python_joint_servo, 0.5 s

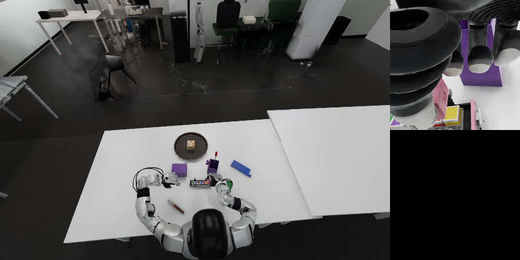R joints -31 -36 50 -33 -38 75 40, 308 -49 85, -1 46 -89, -100 1 2, 28, tips -7 -80 131, -8 -121 131, 4 -79 86, 19 -84 84, 33 -87 74. L joints -49 56 -29 38 36 -83 -24, 285 167 121, -1 -1 -100, 26 -97 1, 31, tips -13 75 135, -14 119 134, -1 79 85, 14 83 83, 28 83 77. Camera -73 42 1062, 64 -2 -77, -6 -100 -2
right.servo_j([-0.535, -0.633, 0.871, -0.579, -0.671, 1.304, 0.689])
right.gripper.move(0.028)
right.move_thumb(-0.007, -0.080, 0.131)
right.move_index(-0.008, -0.121, 0.131)
right.move_middle(0.004, -0.079, 0.086)
right.move_ring(0.019, -0.084, 0.084)
right.move_little(0.033, -0.087, 0.074)
left.servo_j([-0.851, 0.983, -0.509, 0.670, 0.622, -1.447, -0.420])
left.gripper.move(0.031)
left.move_thumb(-0.013, 0.075, 0.135)
left.move_index(-0.014, 0.119, 0.134)
left.move_middle(-0.001, 0.079, 0.085)
left.move_ring(0.014, 0.083, 0.083)
left.move_little(0.028, 0.083, 0.077)

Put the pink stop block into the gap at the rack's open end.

right.servo_j([-0.491, -0.597, 0.837, -0.458, -0.663, 1.248, 0.612])
right.gripper.move(0.000)
right.move_thumb(-0.008, -0.080, 0.131)
left.gripper.move(0.035)
left.move_thumb(-0.012, 0.076, 0.135)
